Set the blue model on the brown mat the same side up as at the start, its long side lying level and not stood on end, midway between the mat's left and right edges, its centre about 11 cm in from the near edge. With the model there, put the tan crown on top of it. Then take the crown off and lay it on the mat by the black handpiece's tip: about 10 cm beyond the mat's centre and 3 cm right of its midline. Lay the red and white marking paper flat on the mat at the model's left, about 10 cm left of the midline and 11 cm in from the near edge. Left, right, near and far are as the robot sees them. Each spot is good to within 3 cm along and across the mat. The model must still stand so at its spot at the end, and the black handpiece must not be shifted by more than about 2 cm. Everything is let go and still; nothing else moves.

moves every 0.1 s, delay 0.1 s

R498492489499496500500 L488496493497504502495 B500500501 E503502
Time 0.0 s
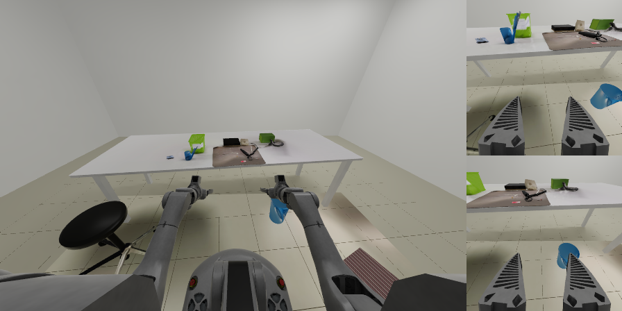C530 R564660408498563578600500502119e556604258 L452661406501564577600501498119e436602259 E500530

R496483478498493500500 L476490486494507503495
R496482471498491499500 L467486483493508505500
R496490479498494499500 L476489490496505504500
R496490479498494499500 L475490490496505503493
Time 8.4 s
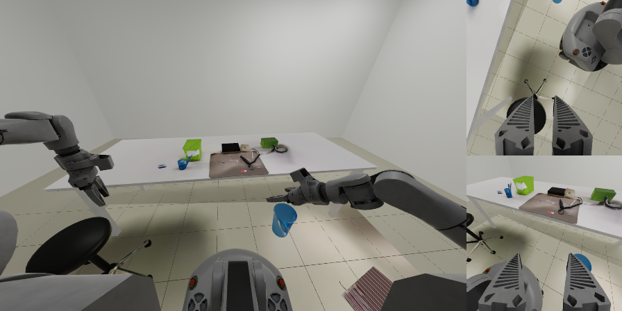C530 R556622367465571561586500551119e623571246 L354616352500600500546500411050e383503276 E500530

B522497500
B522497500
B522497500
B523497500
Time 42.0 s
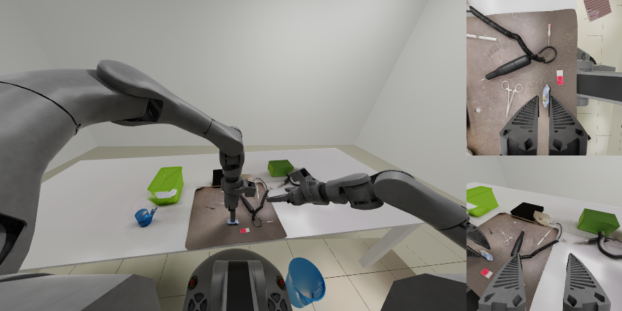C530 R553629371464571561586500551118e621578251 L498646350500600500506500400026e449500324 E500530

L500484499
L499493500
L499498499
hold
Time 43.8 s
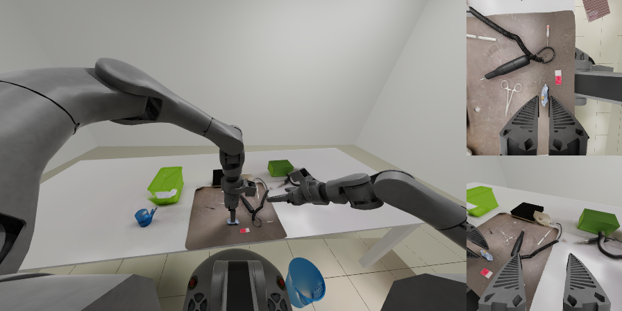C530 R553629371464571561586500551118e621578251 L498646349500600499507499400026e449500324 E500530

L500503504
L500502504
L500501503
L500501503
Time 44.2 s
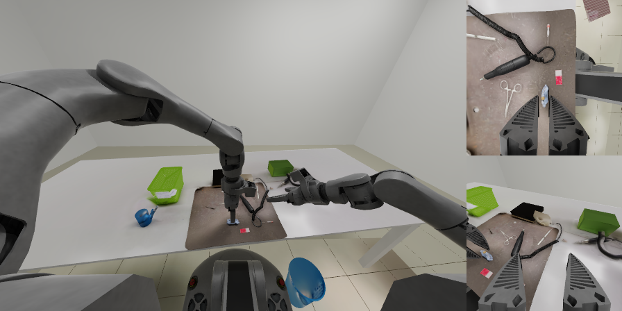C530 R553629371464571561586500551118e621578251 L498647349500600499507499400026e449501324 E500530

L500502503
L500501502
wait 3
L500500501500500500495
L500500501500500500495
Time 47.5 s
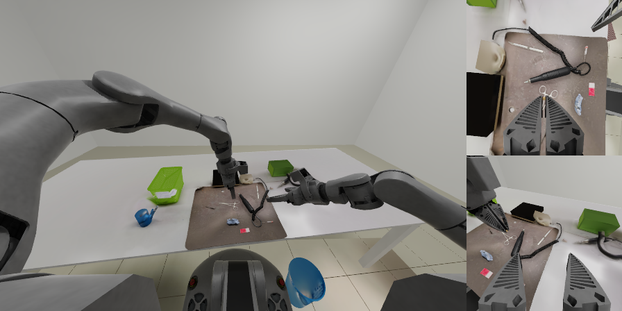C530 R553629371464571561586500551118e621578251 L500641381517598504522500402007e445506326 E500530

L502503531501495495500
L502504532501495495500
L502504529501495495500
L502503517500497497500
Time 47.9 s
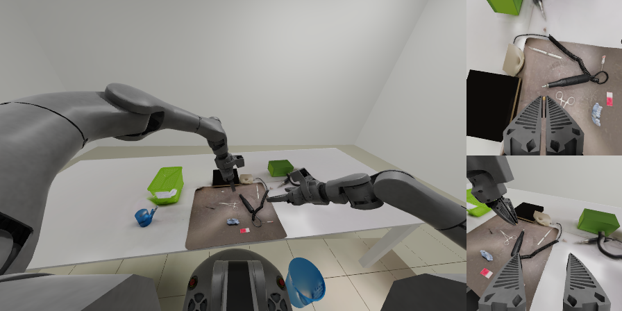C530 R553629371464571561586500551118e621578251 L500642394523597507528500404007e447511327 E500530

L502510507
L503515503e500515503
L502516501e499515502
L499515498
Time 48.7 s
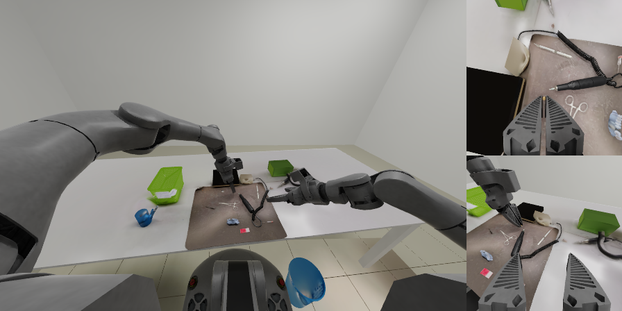C530 R553629371464571561586500551118e621578251 L500650397525597508530500404007e448519328 E500530

L502505500
L501506500
L501506500
L501504500
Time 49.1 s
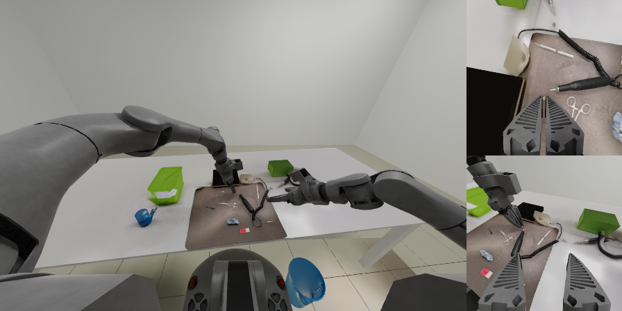C530 R553629371464571561586500551118e621578251 L500652398525596508530500404007e449521328 E500530

hold
hold
hold
L500501499499499500514
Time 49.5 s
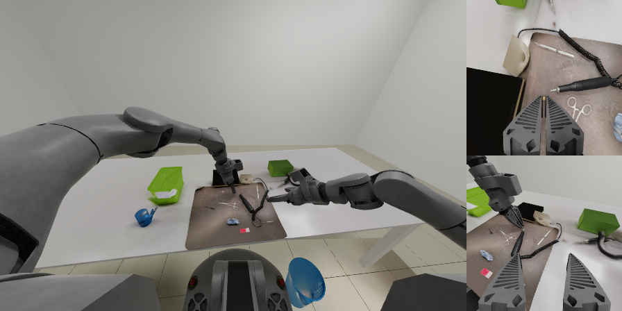C530 R553629371464571561586500551118e621578251 L500652398525596508530500404007e449521328 E500530

L500500499500499500512
L500500499500500500507
hold
hold
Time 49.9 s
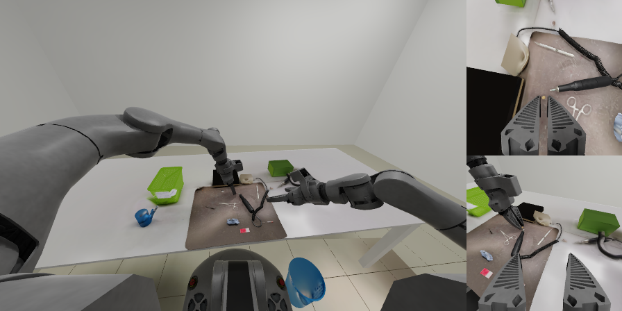C530 R553629371464571561586500551118e621578251 L500653397525596508530500405017e449521328 E500530

hold
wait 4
L500486500
L500472499
L503473487500501502500
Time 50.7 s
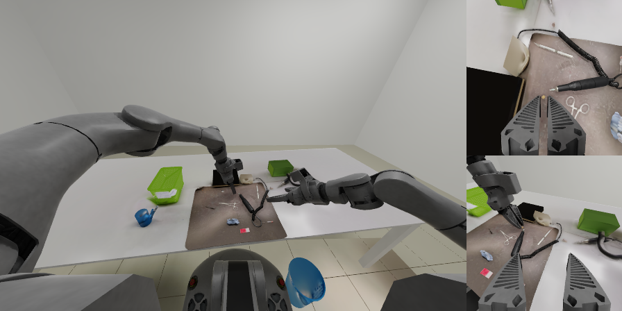C530 R553629371464571561586500551118e621578251 L500648397525597508530500405017e448518328 E500530

L506480474499502503500
L505488476499502503500
L504494475499502503506
L506498468499502504506
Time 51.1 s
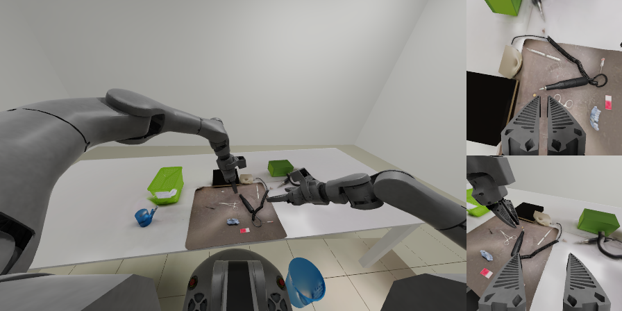C530 R553629371464571561586500551118e621578251 L503643387521598506527500404020e445511327 E500530

L507500465499503504500
L507500465499503505505e493500500
L507500464499503505500e495502500
L503504462498503505500
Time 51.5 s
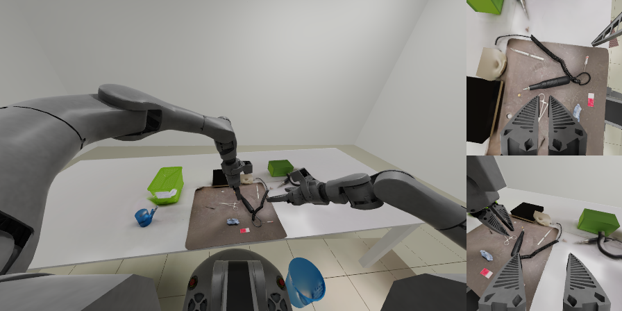C530 R553629371464571561586500551118e621578251 L506642374515599505524501403025e443509326 E500530

L505503462498503504500
L507501463498503504500
L507502463498503505500
L507502463499503505507
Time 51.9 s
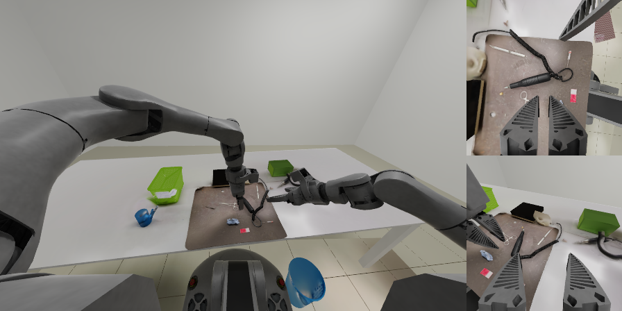C530 R553629371464571561586500551118e621578251 L509642360509600502521500402025e445509326 E500530

L507502464499504504507e517490498
L506502468498503504500e520486497
L508497483500502502500
L505503486500502502500
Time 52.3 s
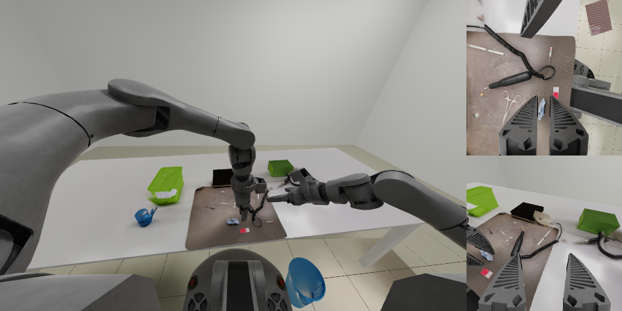C530 R553629371464571561586500551118e621578251 L511643348504600500517500402031e450506326 E500530

L502507487e514494497
L502508487500502502500e515492497
L505503493
L503504493
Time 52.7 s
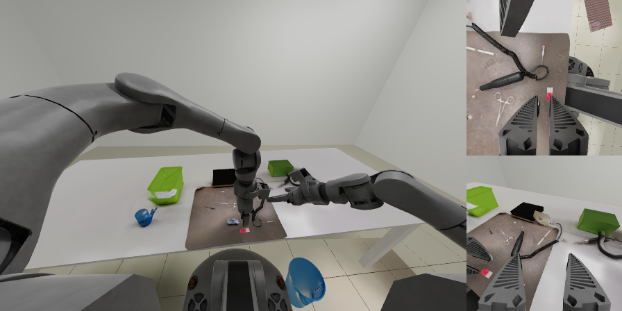C530 R553629371464571561586500551118e621578251 L512645343502600501515500401031e455505325 E500530

L502505494
L502505493499500501500e512494497
L502505493e513493496
L505501498
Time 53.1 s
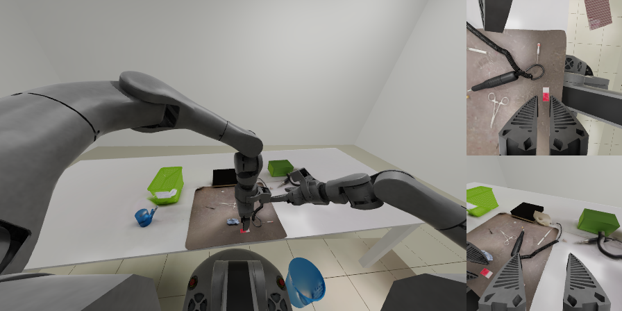C530 R553629371464571561586500551118e621578251 L512647340500600500515500401031e457504325 E500530

L503502497
L501502497
L500502497
L500502498e505497498
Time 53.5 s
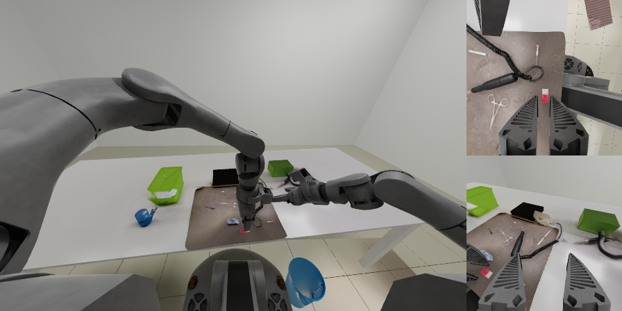C530 R553629371464571561586500551118e621578251 L513647340501600500515500401031e459503324 E500530

Le505497498
L503499500
L502500499
hold
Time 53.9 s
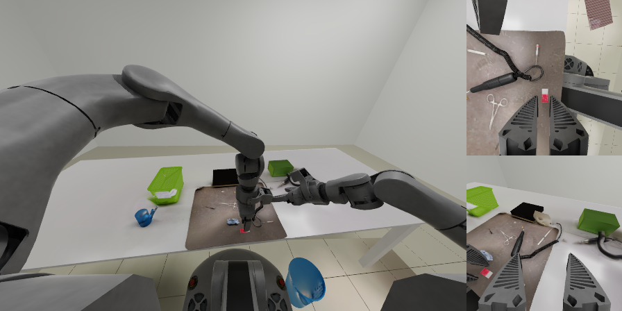C530 R553629371464571561586500551118e621578251 L513647340501600500515500401031e459503324 E500530

hold
hold
hold
hold
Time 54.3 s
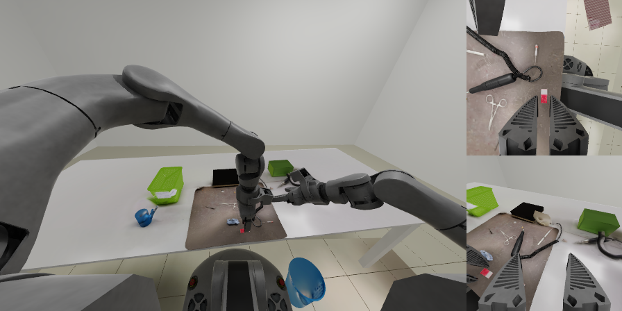C530 R553629371464571561586500551118e621578251 L513647340501600500515500401031e460503324 E500530

hold
L499505501
L499509501
L499510501
L499509501
L499508501
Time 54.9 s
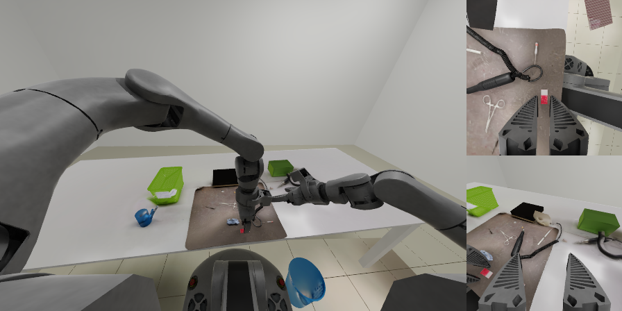C530 R553629371464571561586500551118e621578251 L513650339501600499516499401031e460504324 E500530

L500507502
L500506503
L499504502
L499504502
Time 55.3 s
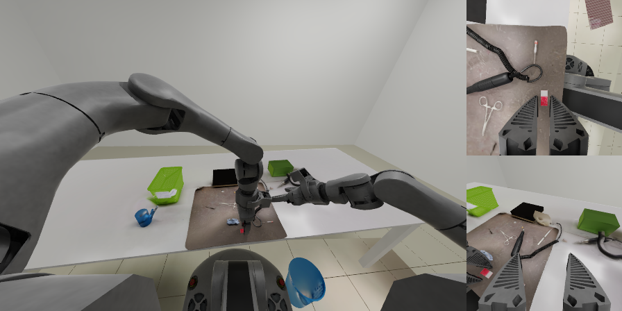C530 R553629371464571561586500551118e621578251 L512652339501600499516499401031e460506325 E500530

L500505502
L500504502
L500502502
L499501502
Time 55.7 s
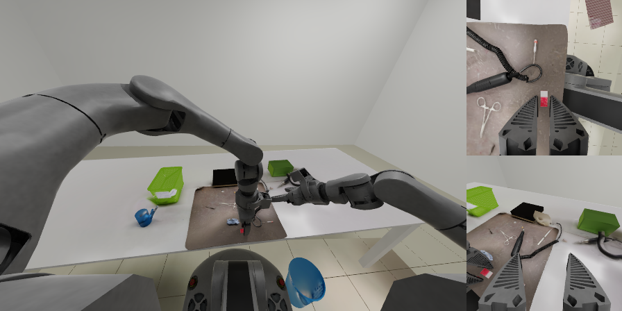C530 R553629371464571561586500551118e621578251 L512653339501600499515499401031e461507325 E500530

L499501502
L499501502
L499501502
L500501502
L500501502
L499501502
L499501502
L500501502
L500501502
L499501502
L499501502500500501495
L500501502500500501495
L500501501500501500495
L500501500500501500495
L500501499500500500495
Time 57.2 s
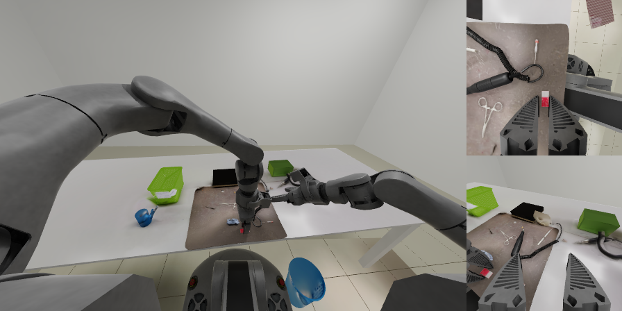C530 R553629371464571561586500551118e621578251 L512653340500600500515500401022e461507325 E500530

L500501498500500500495
L500500498500500500495
L500500498500500500495
L500500499500500500495
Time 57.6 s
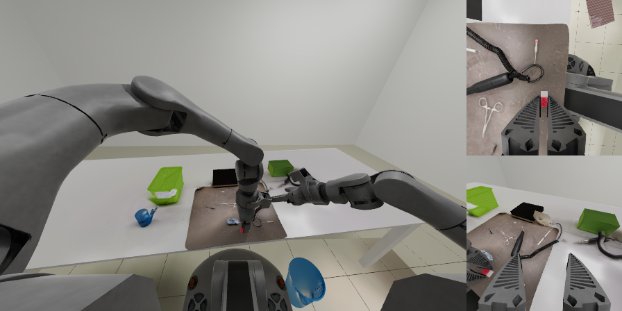C530 R553629371464571561586500551118e621578251 L512654340500600500515500401016e461507325 E500530

L500500499500500500495
L500500500500500500495
L500500500500500500495
L500500500500500500508
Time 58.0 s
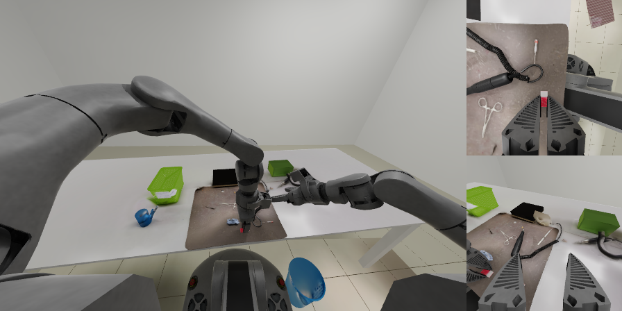C530 R553629371464571561586500551118e621578251 L512654340500600500515500401015e461507325 E500530

L500500499
hold
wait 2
L500487500
L499474500
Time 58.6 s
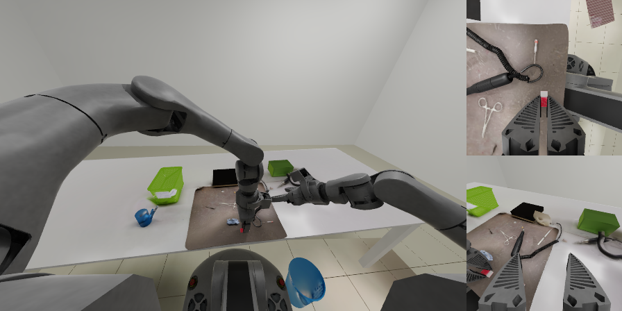C530 R553629371464571561586500551118e621578251 L512652340500600500515500401015e460505324 E500530

L489469502
L478471505
L469482508
L465493512
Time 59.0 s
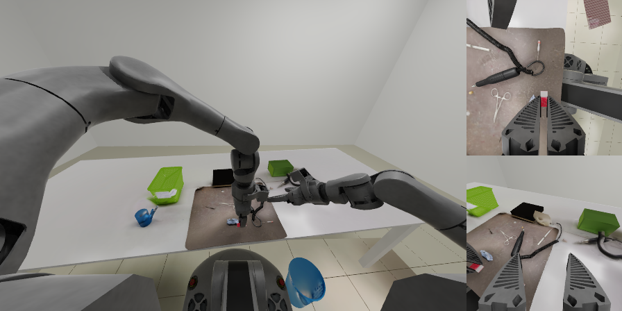C530 R553629371464571561586500551118e621578251 L506642342501600500514500401015e453499323 E500530

L466499509
L468498509
L467498510
L468498509
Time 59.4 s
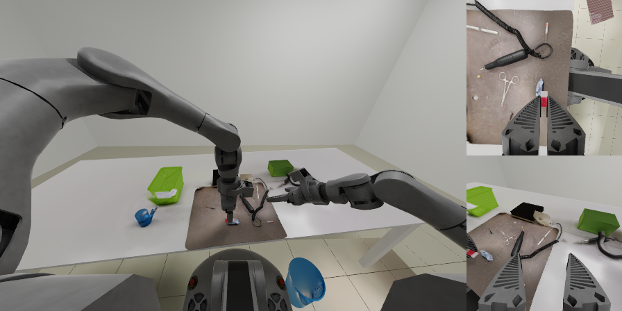C530 R553629371464571561586500551118e621578251 L491642346500600500514500401015e443496322 E500530

L469500509
L469502509
L472502508
L484500505
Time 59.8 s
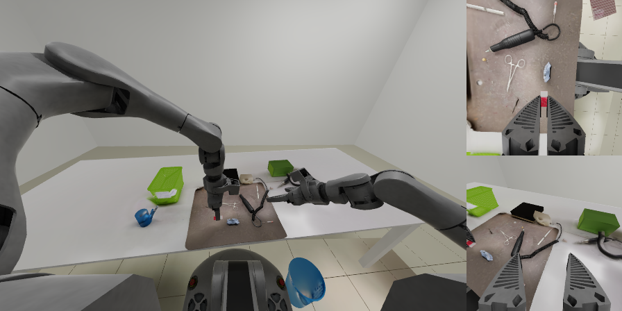C530 R553629371464571561586500551118e621578251 L478644349500600500515500401015e435496321 E500530

L494507503
L497514501
L497516500e496515505
L499513500e496513504
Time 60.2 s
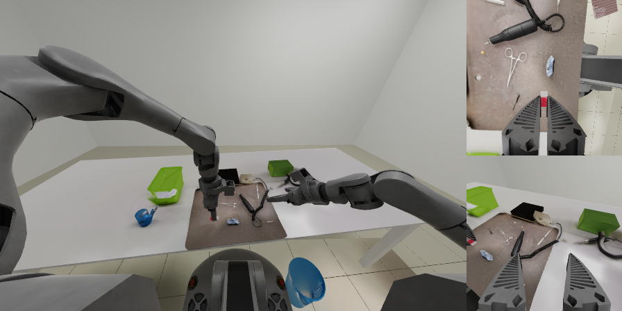C530 R553629371464571561586500551118e621578251 L477648350500600500514500401015e432498321 E500530

L498510500
L498508501
L498506501
L499506501
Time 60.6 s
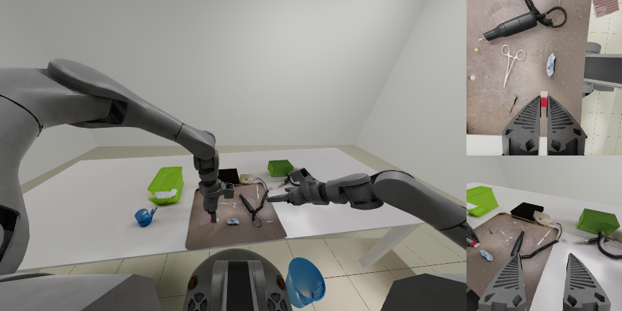C530 R553629371464571561586500551118e621578251 L476651349500600500515500401015e431501322 E500530

L499505501
L499506501
L499506501
L499503501
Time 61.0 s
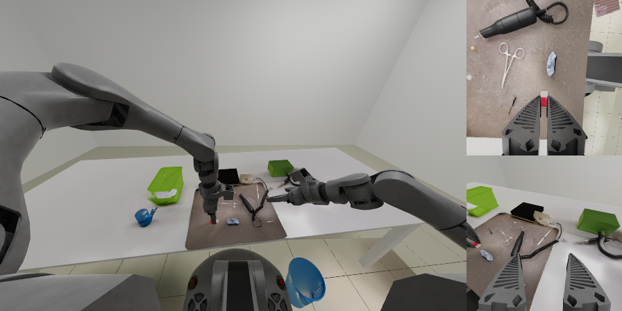C530 R553629371464571561586500551118e621578251 L476653349500600500515500401015e432503323 E500530

hold
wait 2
L500500501500500500514
L500500501500500500513
L500500500500500500508
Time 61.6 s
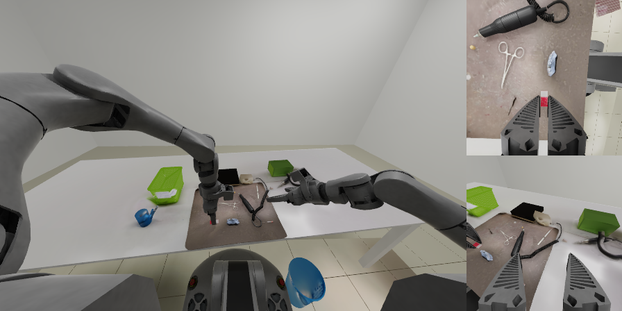C530 R553629371464571561586500551118e621578251 L476653350500600500515500401026e432503323 E500530

hold
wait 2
L500483500
L500465500
L500455500
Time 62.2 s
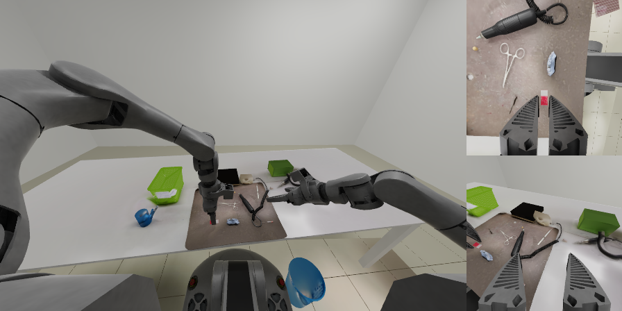C530 R553629371464571561586500551118e621578251 L476647350500600500514500401026e431499321 E500530

L500454501
L500472501
L500489501e495497497
L500498497
